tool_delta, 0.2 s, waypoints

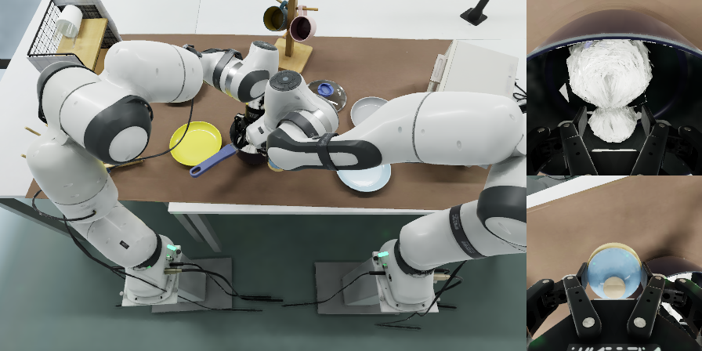R 35 830 458, -2 100 -3, -95 -1 30, 65. L -48 895 560, -14 94 -32, 93 1 -37, 66. Camera 930, -1 90 44, 100 1 0

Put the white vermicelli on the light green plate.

R457411462501495513460 L498502515499501500501
